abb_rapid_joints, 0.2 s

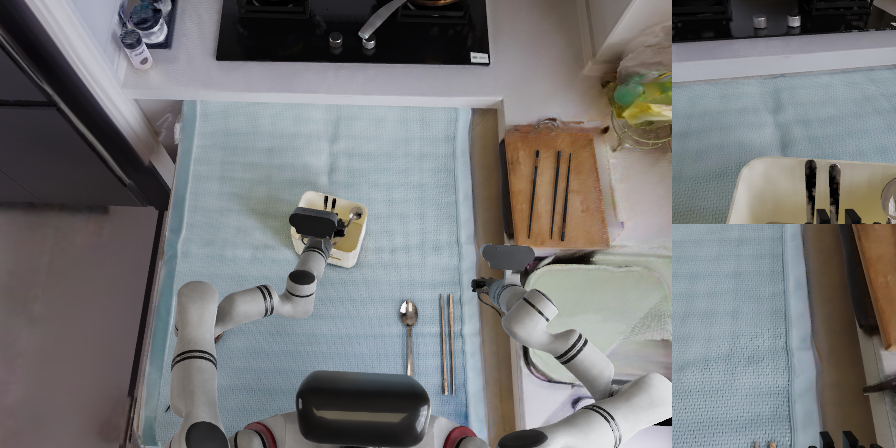R joints 23 75 -114 -111 -135 -78 229, 370 -289 143, 41 0 -91, 0 -100 0, 12. L joints -60 -102 154 68 170 47 -270, 531 69 105, 73 -13 -67, -18 -98 0, 16. Camera 37 22 1385, 35 2 -94, 3 -100 -1
T_ROB_R: MoveAbsJ [22.7,75.5,-114.3,-111.4,-135.4,-78.1,228.7], vmax, fine, tool0;
T_ROB_R: g_MoveTo 11.7;
T_ROB_L: MoveAbsJ [-59.6,-101.6,153.7,68.4,169.9,46.7,-269.8], vmax, fine, tool0;
T_ROB_L: g_MoveTo 16.2;

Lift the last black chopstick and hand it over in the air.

T_ROB_R: g_MoveTo 10.9;
T_ROB_L: MoveAbsJ [-60.8,-96.0,152.7,78.4,165.3,52.3,-267.9], vmax, fine, tool0;
